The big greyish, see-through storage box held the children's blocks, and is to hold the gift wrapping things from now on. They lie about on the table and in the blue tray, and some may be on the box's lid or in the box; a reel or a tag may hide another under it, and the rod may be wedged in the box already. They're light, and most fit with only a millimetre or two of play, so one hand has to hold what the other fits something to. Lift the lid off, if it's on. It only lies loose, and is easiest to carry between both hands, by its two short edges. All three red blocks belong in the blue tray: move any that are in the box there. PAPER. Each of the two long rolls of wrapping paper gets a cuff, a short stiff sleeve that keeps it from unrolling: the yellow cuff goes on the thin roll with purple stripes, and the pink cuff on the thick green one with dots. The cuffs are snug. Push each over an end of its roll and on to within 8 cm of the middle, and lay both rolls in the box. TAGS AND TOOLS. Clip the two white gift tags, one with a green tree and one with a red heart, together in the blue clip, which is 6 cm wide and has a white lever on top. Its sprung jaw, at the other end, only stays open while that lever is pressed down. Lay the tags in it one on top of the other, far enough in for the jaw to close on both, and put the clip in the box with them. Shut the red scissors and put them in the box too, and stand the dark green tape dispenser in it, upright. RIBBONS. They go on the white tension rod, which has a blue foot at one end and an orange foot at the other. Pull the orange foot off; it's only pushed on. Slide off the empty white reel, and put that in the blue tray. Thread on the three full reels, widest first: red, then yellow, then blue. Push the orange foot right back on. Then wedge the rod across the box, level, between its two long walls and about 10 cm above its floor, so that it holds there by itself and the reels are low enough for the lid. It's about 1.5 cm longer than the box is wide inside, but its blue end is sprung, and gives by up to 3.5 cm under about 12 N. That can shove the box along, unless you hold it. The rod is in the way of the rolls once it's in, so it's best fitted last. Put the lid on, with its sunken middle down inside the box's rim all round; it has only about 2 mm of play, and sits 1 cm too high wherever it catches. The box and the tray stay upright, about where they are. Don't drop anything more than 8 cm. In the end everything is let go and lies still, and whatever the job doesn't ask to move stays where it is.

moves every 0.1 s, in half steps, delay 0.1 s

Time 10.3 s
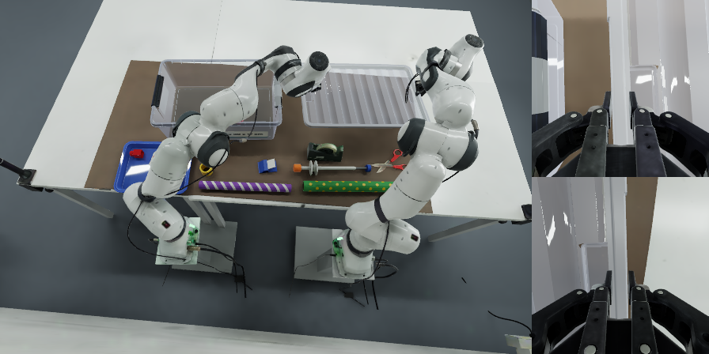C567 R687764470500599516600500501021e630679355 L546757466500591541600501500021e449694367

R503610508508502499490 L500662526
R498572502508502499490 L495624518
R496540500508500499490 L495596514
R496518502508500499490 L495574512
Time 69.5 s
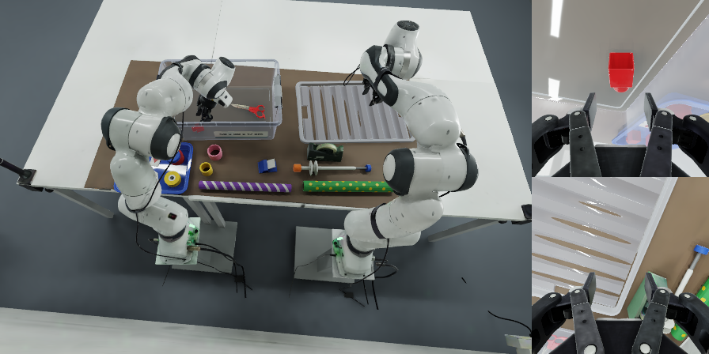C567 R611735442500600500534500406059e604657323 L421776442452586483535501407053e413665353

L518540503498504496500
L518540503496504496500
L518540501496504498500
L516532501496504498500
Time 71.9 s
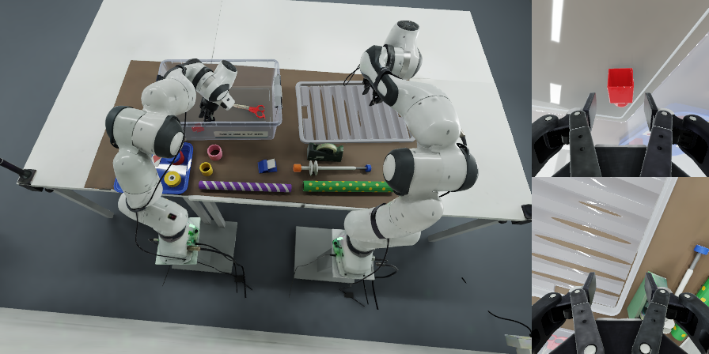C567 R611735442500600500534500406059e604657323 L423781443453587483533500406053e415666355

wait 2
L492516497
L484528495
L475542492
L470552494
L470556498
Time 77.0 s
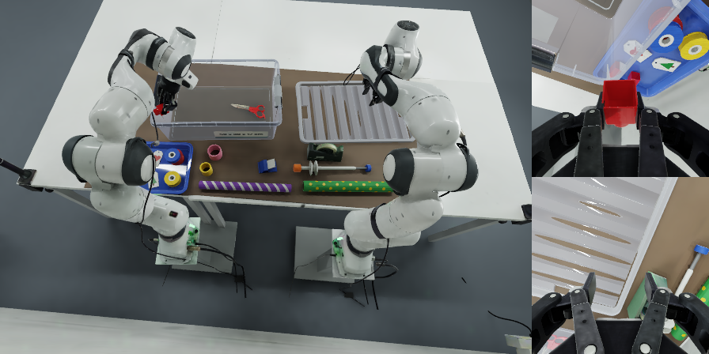C567 R611735442500600500534500406059e604657323 L389735419454585472553500415032e400657322

L393520349503500490490
L392528355505500492490
L396550363505500492490
L401570370507500491490
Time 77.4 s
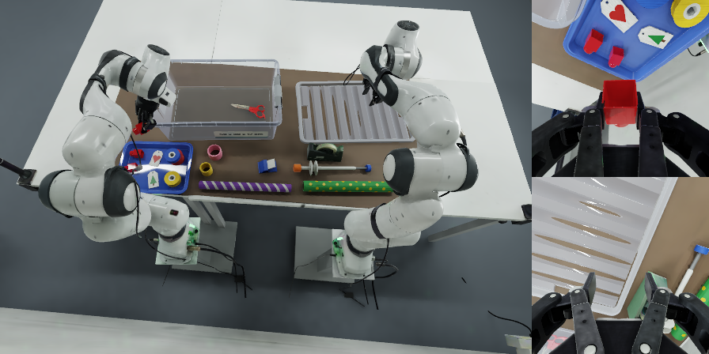C567 R611735442500600500534500406059e604657323 L371736396457584469558499418032e394659301

L410600384507500491490
L417620393505500492490
L428636409505500492490
L436642418505500492490
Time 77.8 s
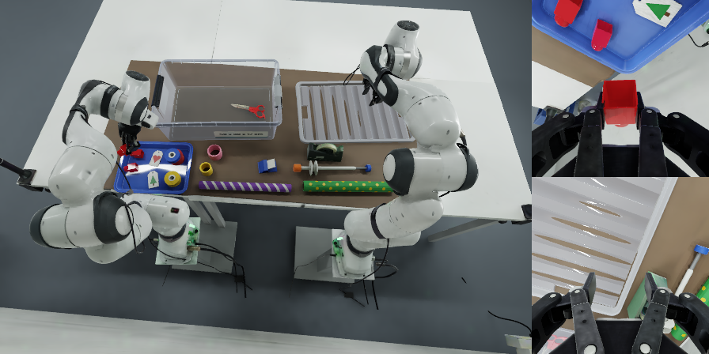C567 R611735442500600500534500406059e604657323 L356751379458585467562500422032e392663287

L447636433506500494490
L456628445506500494490
L469612458506500494490
L476600470508500495490
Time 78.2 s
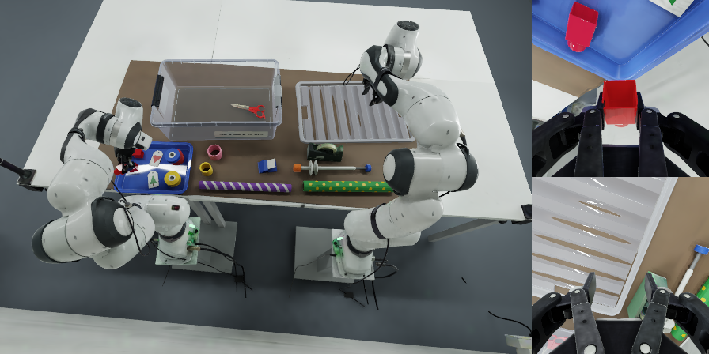C567 R611735442500600500534500406059e604657323 L347770369460585466563499422032e393665283

L485584483506500496490
L489576491506500496490
L494568500
L496564504
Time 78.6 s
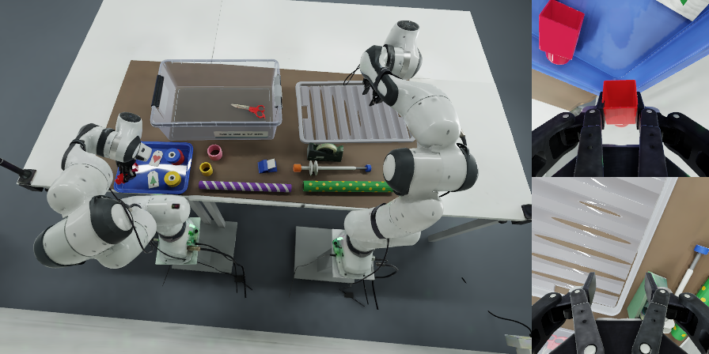C567 R611735442500600500534500406059e604657323 L345780365460586468563500422032e393664284

L496562506
L497562508
L496548506e482480555
L496534506e483486541
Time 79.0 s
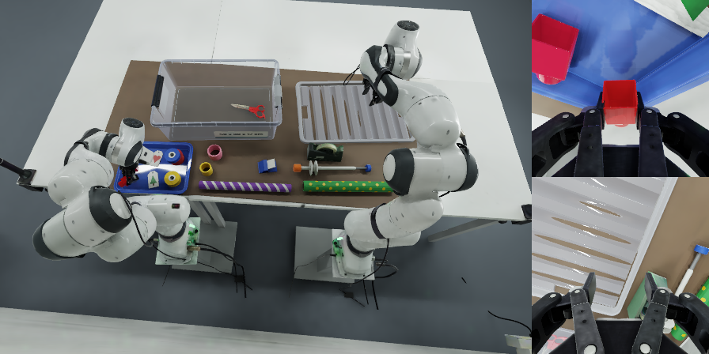C567 R611735442500600500534500406059e604657323 L345787365460586468563500422032e392662288

L498520506
L501512512
L501510514
L501508514
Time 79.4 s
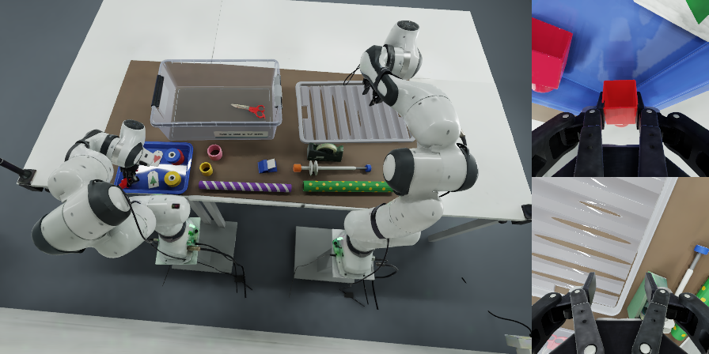C567 R611735442500600500534500406059e604657323 L345789365461586468563500422032e391661291

L501508510
L499506508
L498504504498498500522
L496500504498498500522
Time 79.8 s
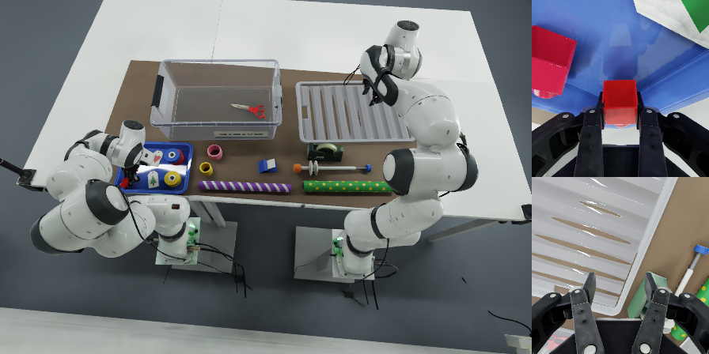C567 R611735442500600500534500406059e604657323 L345790366462587469563500422032e390661291

L496500502498500500522
L498498502500500500517
L502500500500500500505
hold
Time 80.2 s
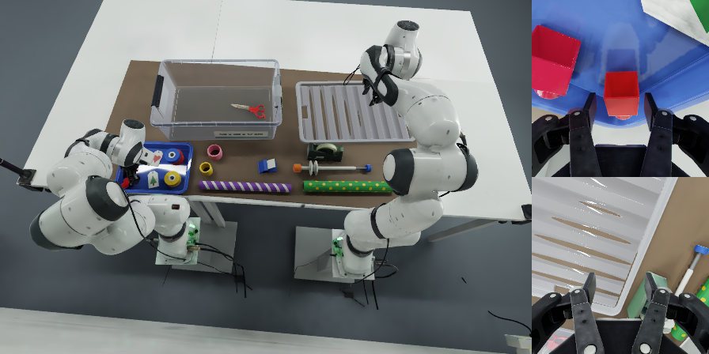C567 R611735442500600500534500406059e604657323 L344790366461586468563500423053e390661293

hold
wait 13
L513470507
L523440516
L556412522501504492500
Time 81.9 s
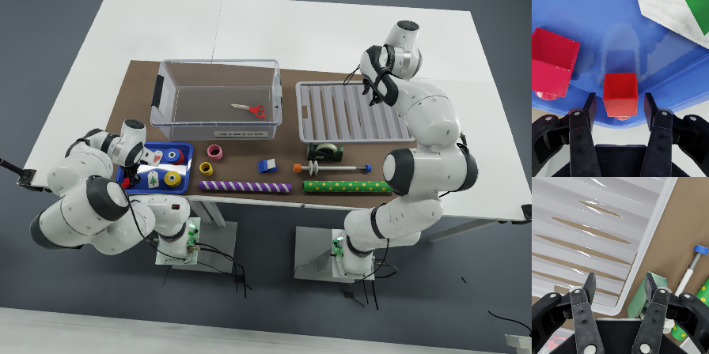C567 R611735442500600500534500406059e604657323 L346789367461586468563500423053e390661291

L580394527503510486500
L620410528505516482505
L646434526506520478505
L666458523506520478507
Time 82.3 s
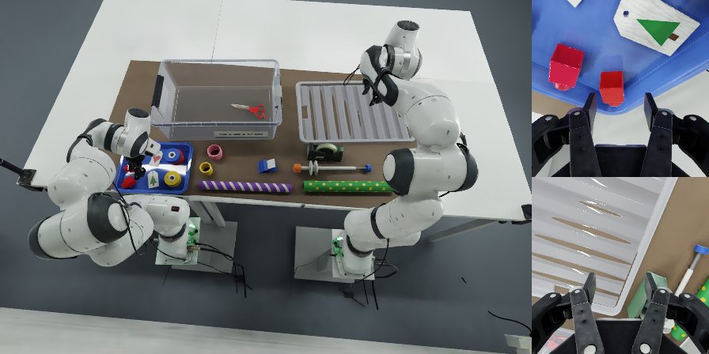C567 R611735442500600500534500406059e604657323 L361776372465589471561498421058e389665284

L672472520504522478500
L674482518503520480500
L672484518503518482500
L672484520503516484500
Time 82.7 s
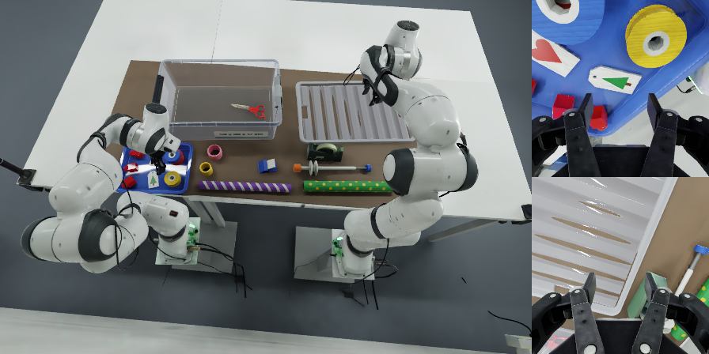C567 R611735442500600500534500406059e604657323 L387774376472593478552495414060e383667281

L672480526503516484500
L673480532503516482505
L675482538503516482505
L677488542501514484507
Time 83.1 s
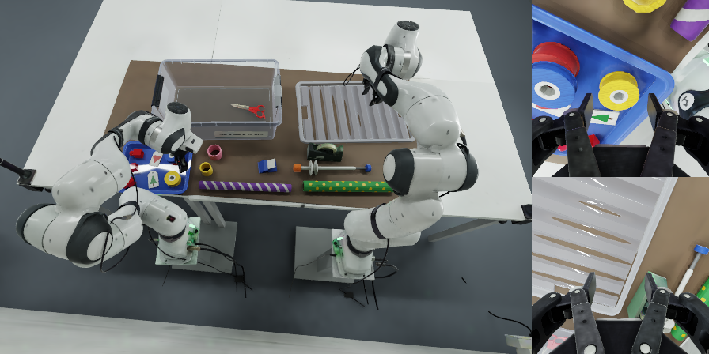C567 R611735442500600500534500406059e604657323 L413770378479597484543495410065e380666286

L679490544499514484500
L681492544499516486500
L683494544497516486500
L683494544497516486500
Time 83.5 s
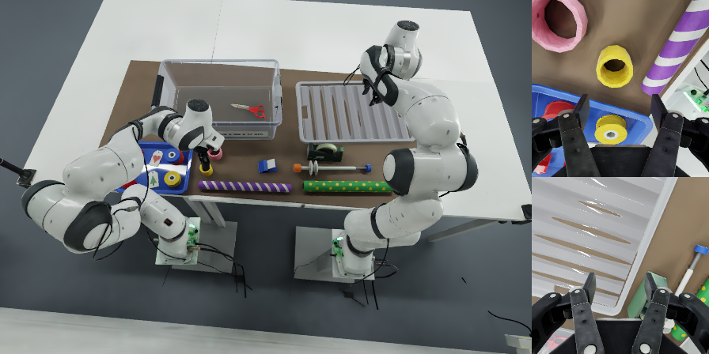C567 R611735442500600500534500406059e604657323 L439768383487599489535495406067e383661297

L685496543499514486500
L688496545499514486506
L689496543499514484506
L689496543499516484508
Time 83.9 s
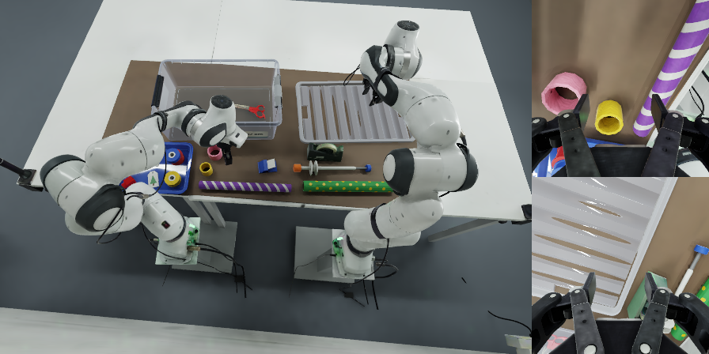C567 R611735442500600500534500406059e604657323 L464766387494600493527495404073e392657309

L689498543499516484500
L691498543499516484505
L693500543499516484500
L694500545499516484505
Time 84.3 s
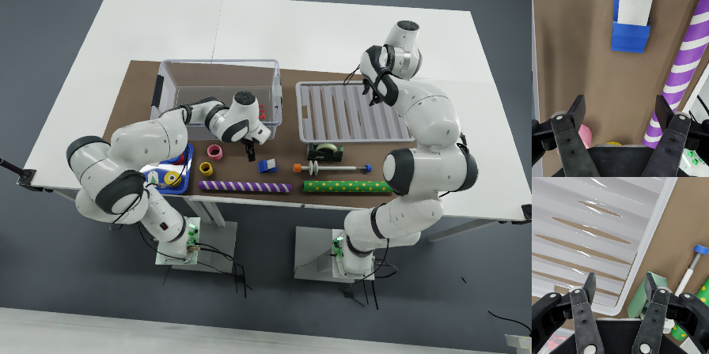C567 R611735442500600500534500406059e604657323 L490764391502600496519495402078e404657320

L696502545499516484500
L696502547501518484500
L696504547501518484500
L698504545501518484500
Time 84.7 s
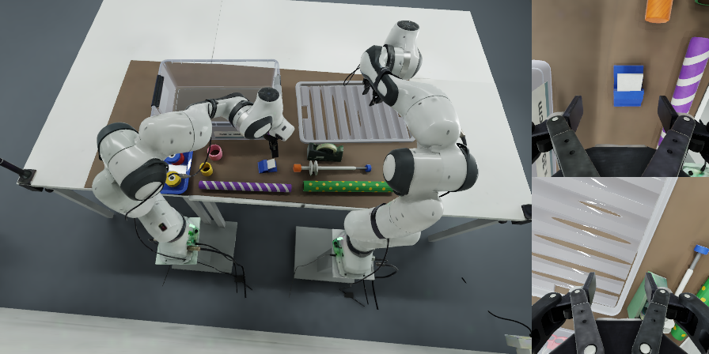C567 R611735442500600500534500406059e604657323 L517761396510599498511497401080e417659330

L698506545501518484500
L700506546501520482506
L700508546501520482506
L694514547501520484507
